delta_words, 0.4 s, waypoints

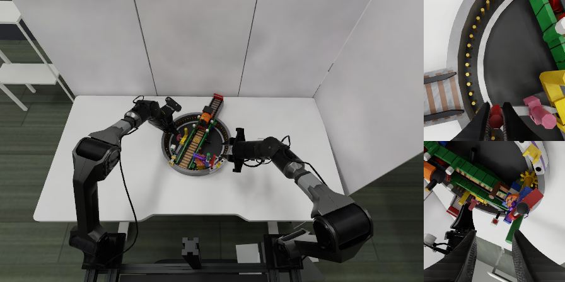R 66 751 404, -57 72 39, -8 42 -90, 31. L -146 868 567, 26 94 24, 72 -2 -69, 10. Camera 939, 2 86 51, 100 -3 0

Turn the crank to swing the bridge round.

R right 9 down 14 near 20 tipnear 12 cw 14 tipleft 6 close 1 L up 1 tipaway 0 close 5
